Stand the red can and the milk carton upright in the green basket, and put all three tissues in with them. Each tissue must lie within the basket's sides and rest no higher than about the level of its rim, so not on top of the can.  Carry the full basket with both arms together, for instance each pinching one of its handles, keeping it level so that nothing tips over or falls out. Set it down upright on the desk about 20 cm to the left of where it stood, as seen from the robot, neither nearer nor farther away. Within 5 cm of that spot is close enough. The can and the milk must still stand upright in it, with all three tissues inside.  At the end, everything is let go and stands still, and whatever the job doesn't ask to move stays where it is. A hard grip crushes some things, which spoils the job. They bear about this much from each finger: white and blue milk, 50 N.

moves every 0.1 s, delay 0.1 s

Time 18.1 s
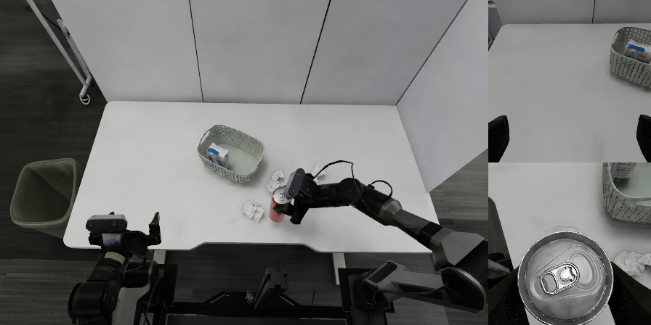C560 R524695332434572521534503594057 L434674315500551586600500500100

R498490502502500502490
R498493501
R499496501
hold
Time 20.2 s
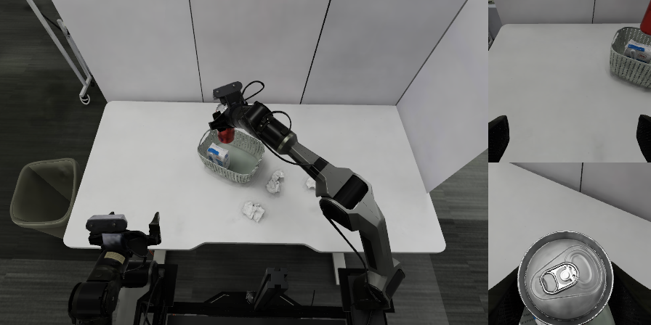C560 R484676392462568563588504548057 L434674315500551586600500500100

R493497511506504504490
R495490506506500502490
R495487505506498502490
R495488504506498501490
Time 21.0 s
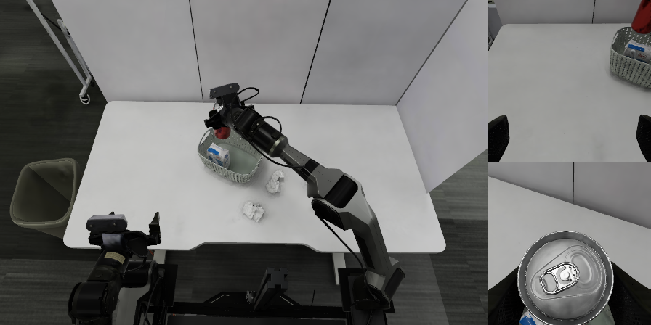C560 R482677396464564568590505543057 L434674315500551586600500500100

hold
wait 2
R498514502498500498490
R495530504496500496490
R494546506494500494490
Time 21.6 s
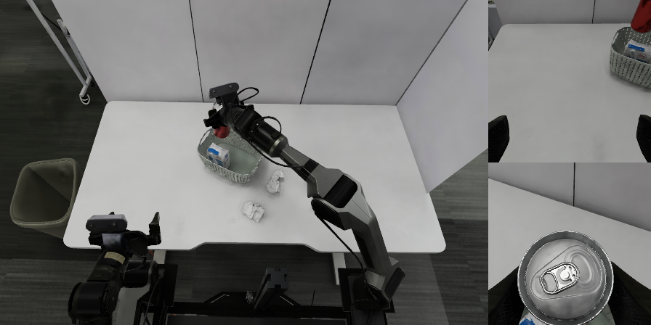C560 R481677396464563569590504543057 L434674315500551586600500500100

R494559506492501493490
R497561504493501494490
R500556502494501496490
R501543502497501499490
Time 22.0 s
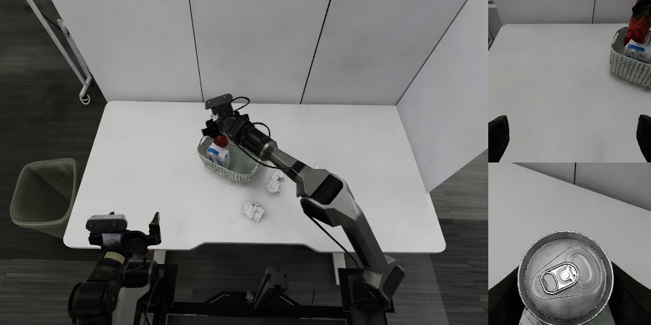C560 R479694398468569565590501543057 L434674315500551586600500500100

R502534503
R502525502
R503522502
R504516501
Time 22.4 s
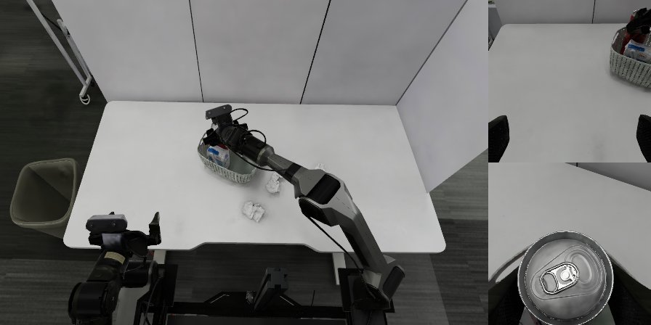C560 R479703397468570564590502543057 L434674315500551586600500500100

R504511501
R504508501
R504507501
R505507502
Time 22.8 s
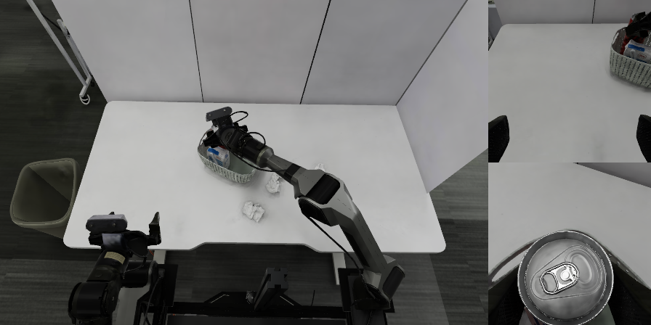C560 R478705397467569564590502543057 L434674315500551586600500500100

R505507502
R504506501
R503505500
R503504501
R503504501
R503504500
R503504500
R502504500
R502503500
R502503500
R502503500
R502503500
R502503500
R502503500
R502503500
R502503500
R501502500
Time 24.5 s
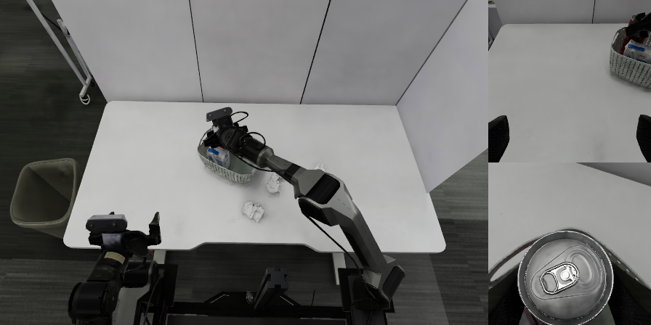C560 R479706397467569564590503543057 L434674315500551586600500500100

R501502500
R501502500
R501502500
R501502500499500499514 L500500500500500500484
R501502500499500499514 L500500500500500500484
R501502500499500499512 L500500500500500500492
R498501498
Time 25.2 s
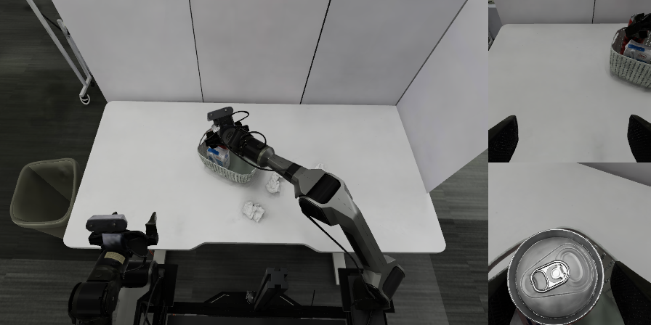C560 R480706398469570564591502542069 L434674315500551586600500500085

R496501497
R497501498
R497500498
R503483487 L508496509494510506500
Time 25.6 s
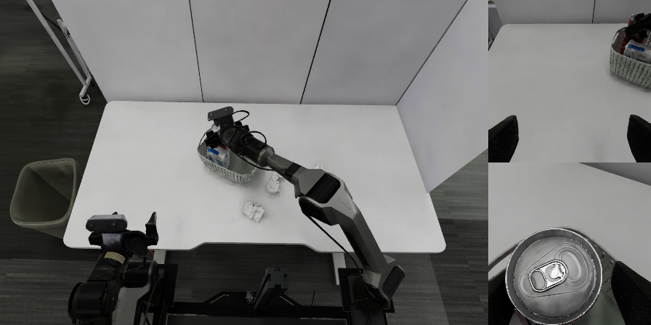C560 R480706398469570564591502542069 L434674315500551586600500500085

R509465476 L515492518489520512500
R516440479499500499500 L527489531484532518500
R517419486 L535488539483538520500
R539444503497500497500 L544493544484542520500
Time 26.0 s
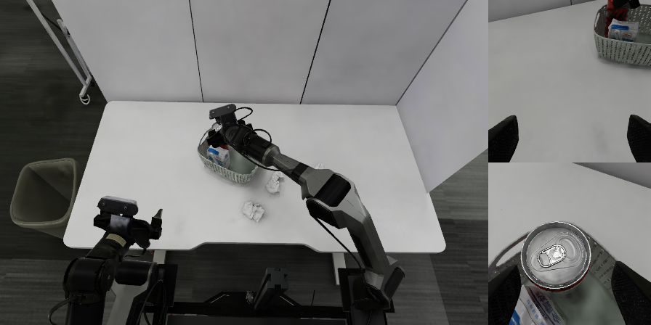C560 R483695393470572563591501542069 L439673321510564576596513476085

R560479517493501494500 L549499545485544520500
R577513525491502493500 L556509545486545519500
R584532525489503492500 L559516544487546519500
R582535516489503494500 L565526538488546517500
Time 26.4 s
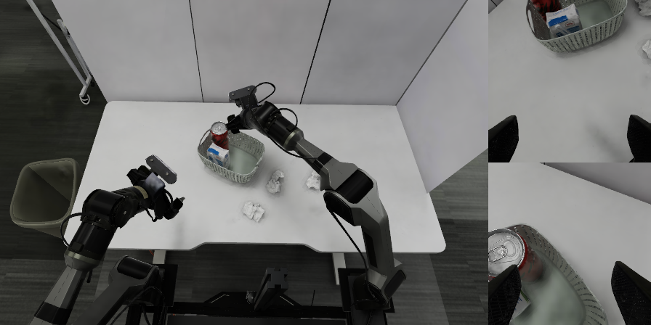C560 R502688397475578557591499541069 L455675335525582552568523430085

R578530511491503497500 L568533533489546515500
R575525504493504499500 L569541525490545513500
R573523500494504500500 L568547519490543512500
R562518497495504501500 L566551510491541510500
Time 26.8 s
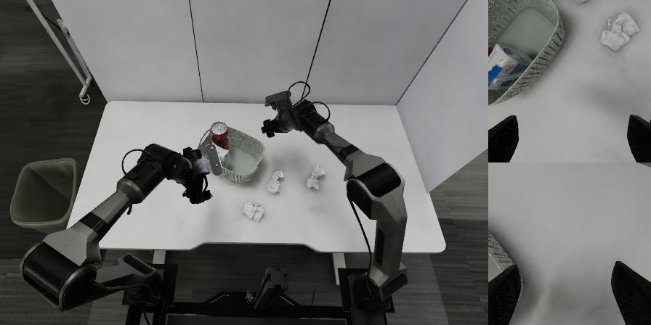C560 R530701399482587547593499537069 L477689344527593523519518404085

R551514495497503502500 L563554503491539509500
R528505497 L558556496491536507500
R511499499 L553556491492534506500
R501495501 L543548489493528505500
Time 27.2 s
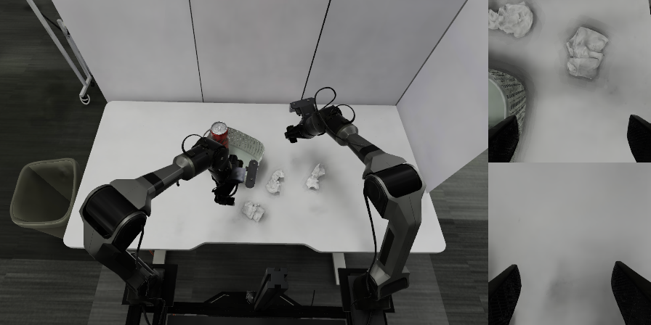C560 R546707397484589542594502533069 L496708343521598501474506404085

R498494501 L535541488495523503500
R498494501 L521523492497513501500
R498495500 L512510496499507500500
R498496500 L507502499
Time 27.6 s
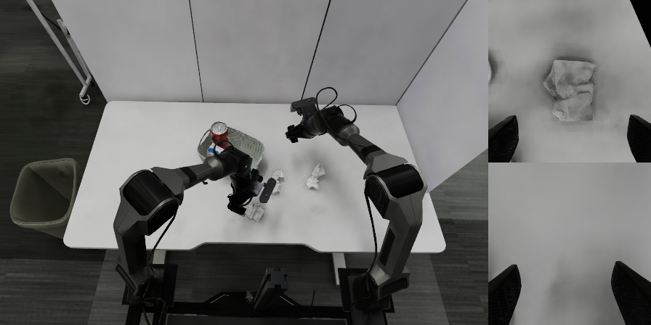C560 R546706398483589543594502533069 L505721340516598491453499412085

R499498500 L506499499
L504500499
L504500499
L503500499
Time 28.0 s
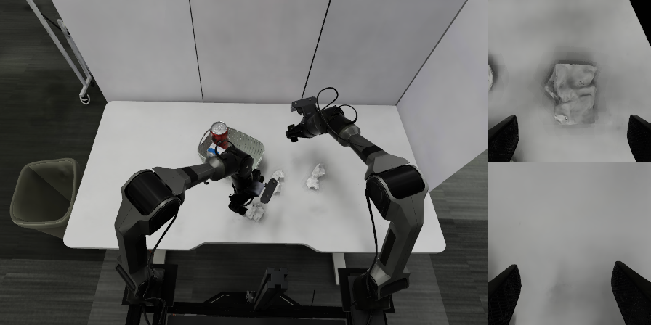C560 R546705398483588544594502533069 L506721340516598491452500412085

L502500499
hold
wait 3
L504515498
L508530497499499500500
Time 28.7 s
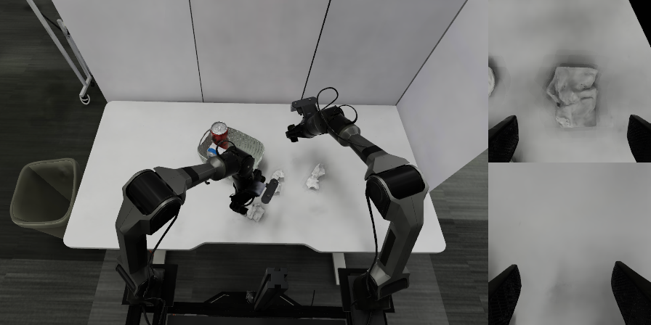C560 R546705398483588544594502533069 L507721340516598490451500413085

L508537496
L505537495
L502530496
L501524497
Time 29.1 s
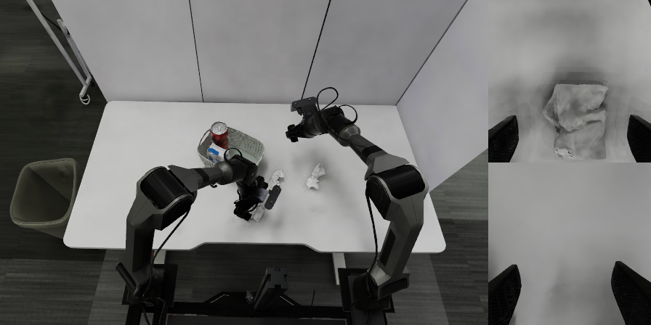C560 R546705398483588544594502533069 L509732339517598490452499412085

L499515497
L498509497
L497504497
L497503497
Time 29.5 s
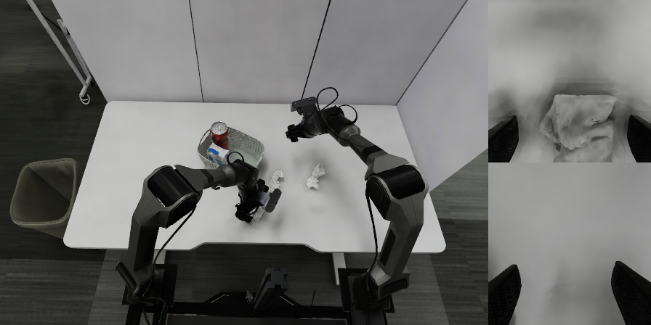C560 R546705398483588544594502533069 L510736339517598490452500412085

L496503497
L496503497
L496503497
L497503497
L497503497
L497503497
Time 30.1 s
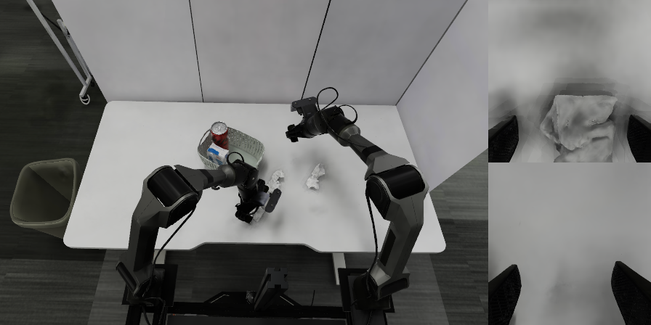C560 R546705398483588544594502533069 L510736339517598490452500412085

L497503497499500501460
L497503497499500501460
L497503498500500501460
L497503498500500501460
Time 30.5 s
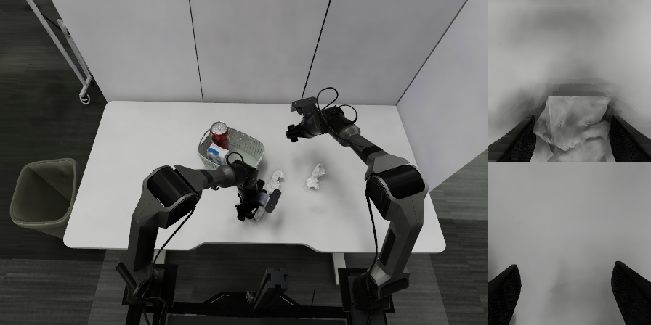C560 R546705398483588544594502533069 L510736338517598490452500412056

L497503499500500501460
L498503499499500501460
L496486500
L494470501
L493443503
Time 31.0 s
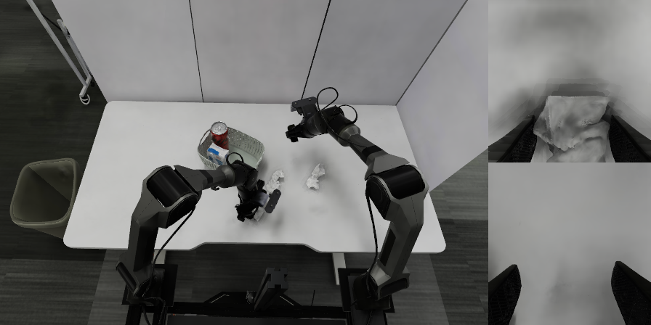C560 R546705398483588544594502533069 L510735338517598490452499412055

L495420508
L498417529504495496490
L498424546504491494490
L494447568505487492490
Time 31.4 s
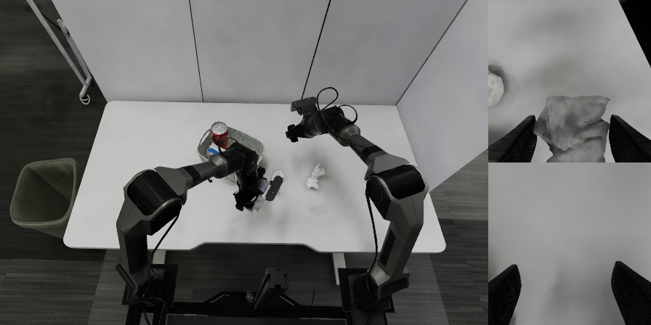C560 R546705398483588544594502533069 L509715341518598490453499412055

L490466581506485491490
L486485580505485491490
L483494574504487492490
L484502556502490495490
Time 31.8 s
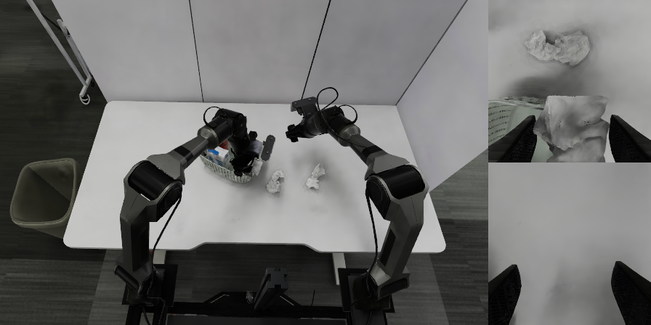C560 R546705398483588544594502533069 L507706367528596499469508405055

L487506543500493498490
L493503524500496499490
L497498512
L500493505
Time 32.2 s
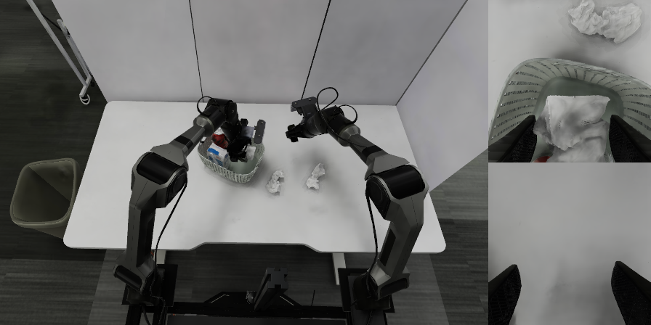C560 R546705398483588544594502533069 L503710380530595501477508403055

L501490504
L501490504
L500492503
L499495502
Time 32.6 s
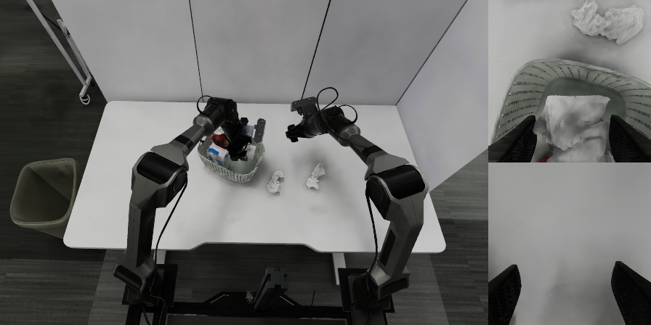C560 R546705398483588544594502533069 L504709380531595502477509403055

L499496501
L499497501
L500498500
hold
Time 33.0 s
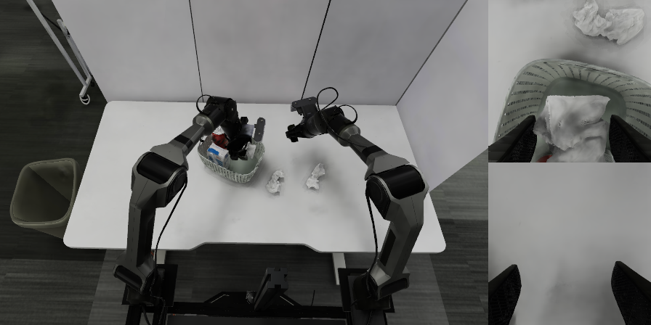C560 R546705398483588544594502533069 L503708381531595502477509403055

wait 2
L500515500497500502490
L500532500494500504490
L500547501492500505490
L499556499492500505490
L498549499494500504490
L499541500497500503490
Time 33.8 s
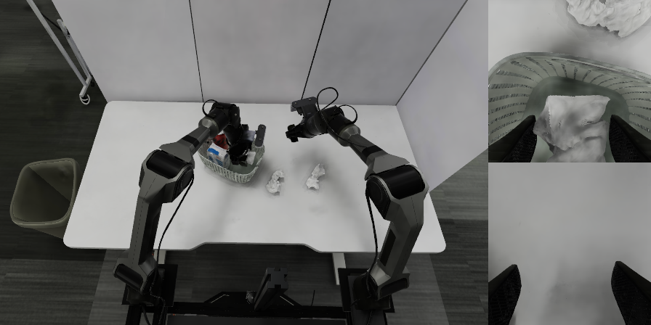C560 R546705398483588544594502533069 L503720380527596495477501403055

L499527500
L499518499
L499512499
L499510499
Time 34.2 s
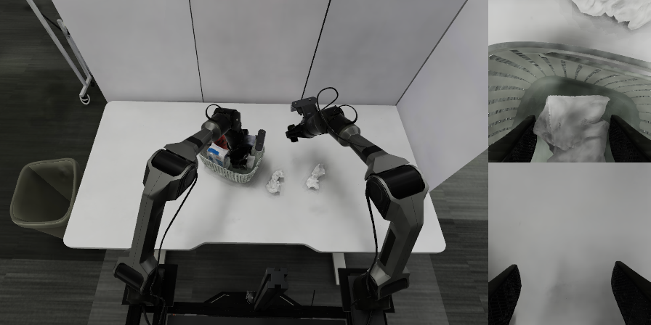C560 R546705398483588544594502533069 L503726381526596494478500403055

L499510498
L499509498
L499506498
L499503499
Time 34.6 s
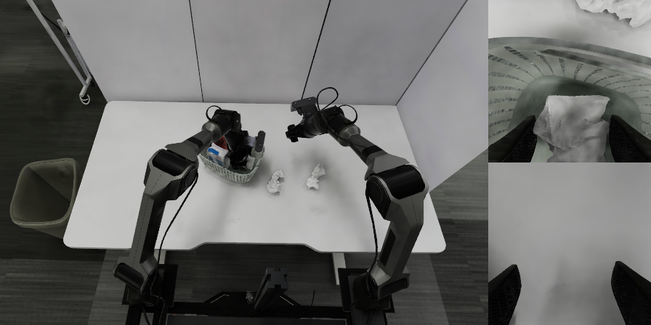C560 R546705398483588544594502533069 L503728380525596493478499403055

hold
hold
hold
L500500500500501500514
L500500500500500500514
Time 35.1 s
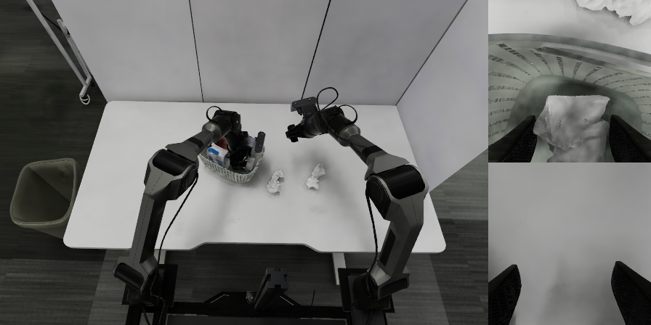C560 R546705398483588544594502533069 L503729380525597493477499403056

L500500500500500500512
hold
hold
hold
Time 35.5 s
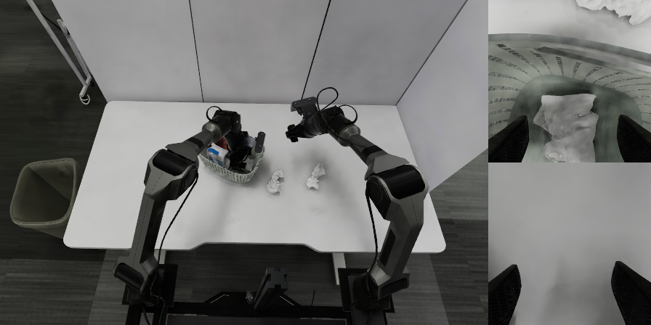C560 R546705398483588544594502533069 L503729380525597493477499403068

hold
R506509487494510501500 L500478500502499498500
R513518473488520503500 L500456500504499497500
R521527456482531503500 L492438492507487496500
R527532446479538502500 L484428484509474496500
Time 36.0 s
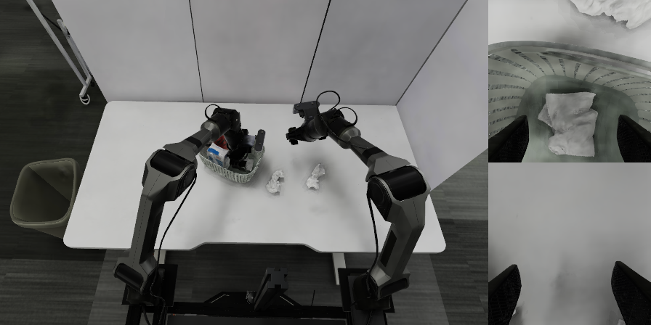C560 R548708393485590540598507520069 L503723380527596496478502402068

R530530443480540500500 L473444473508460496500
R531526445483539498500 L468464468506451496500
R528520453487533497500 L463482461504447493500
R524516460489528496500 L460489457504446490500
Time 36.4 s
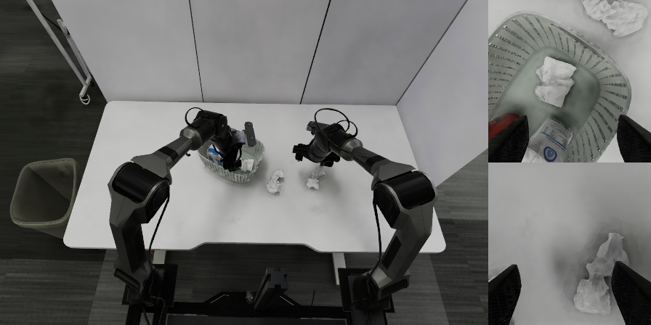C560 R556717375498597524597508475069 L493707371526596514520508402068

R516509475493517497500 L461494455505449486500
R509504487496508497500 L463497454506451483500
R505502495498502498500 L470500461506460483500
R504501497 L476502468505468484500
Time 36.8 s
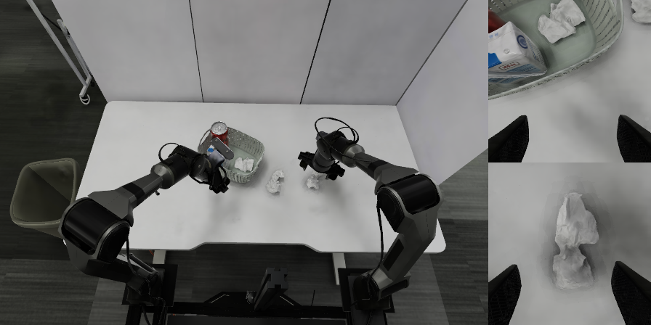C560 R560720368504598518590505457069 L479706355524592531571505430068

R503501497 L487499484504481489500
R504501497 L495496495503490494500
R503501497 L501494502503496497500
R502501498 L502494503503499498500
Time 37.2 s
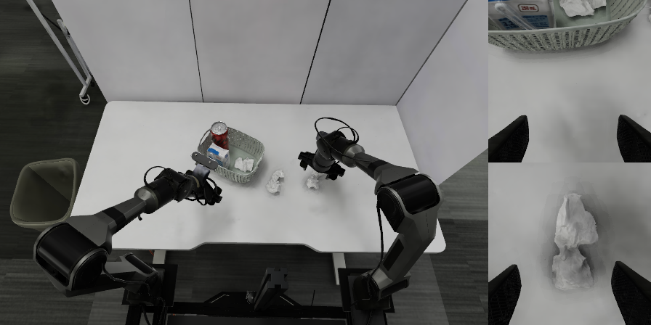C560 R560720368504598518590504457069 L474708348524589538585500447068

R501501498 L501494503503499498500
L501494503503499498500
L500496502
L500498501
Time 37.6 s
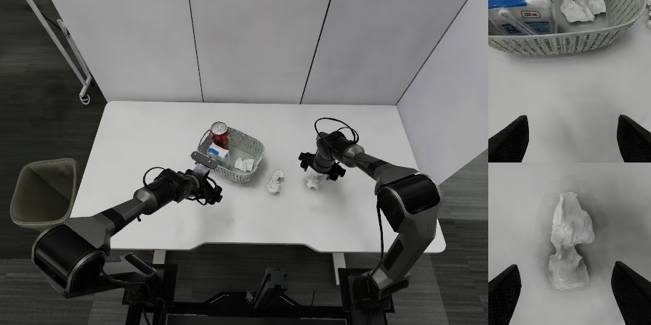C560 R560720367505598517590503457069 L474707349525588540585500447068

hold
hold
hold
R503514502500501500500
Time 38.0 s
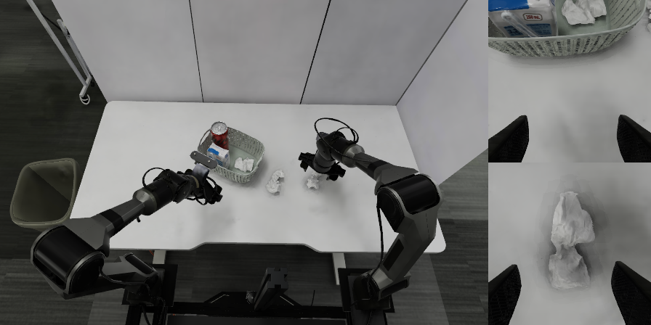C560 R560720367505598517590503457069 L474706349526588541585500448068

R505529505500502500500
R506537506
R505538508
R504531507
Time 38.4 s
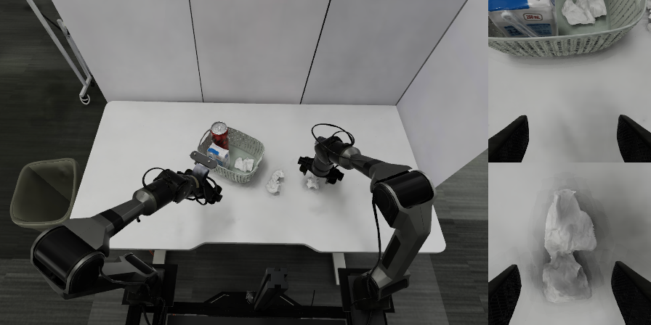C560 R561727367506599516590502456069 L474706349526588541585500448068

R503525507
R503516505
R503510504
R503506503
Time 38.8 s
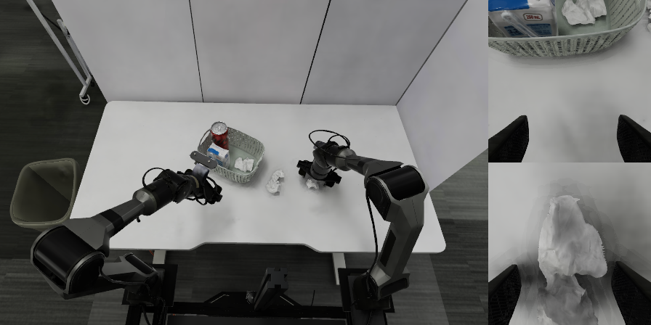C560 R562734368506598516590502456069 L474706349526588541585500448068

R502505502
R502505502
R502505502
R502504502
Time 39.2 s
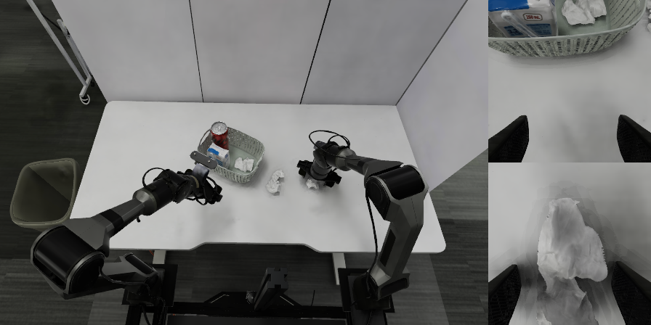C560 R562734368505598517590502456069 L474706349526588541585500448068

R502503501
R501502501
R501503501500501500460
R501503501500501500460
R501502501500501500460
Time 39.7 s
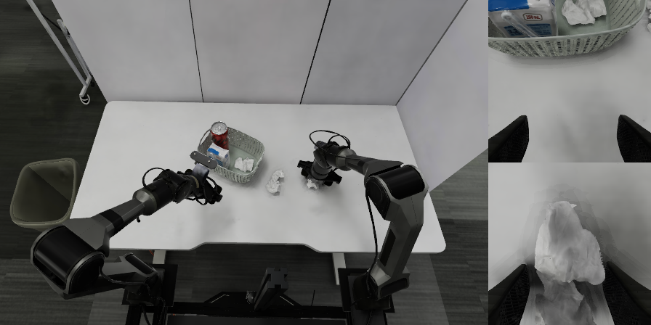C560 R562734368506598517590502456046 L474706349526588541585500448068

R500502500500501500464
R499502500500500500470
R499502500500500500471
R499502500500500500471
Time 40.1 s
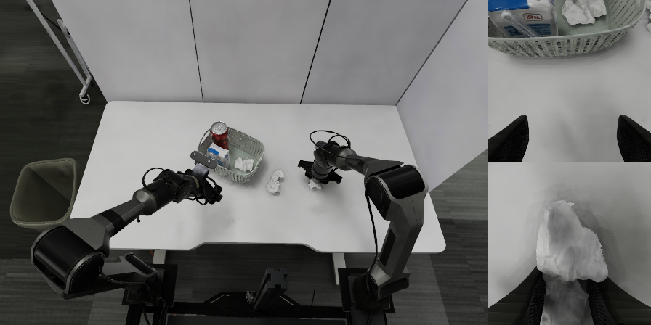C560 R563734369506598517589502455030 L474706349526588541585500448068

R499502500500500500472
R494485500500497500490
R489469501500494500490
R471454513502481499490
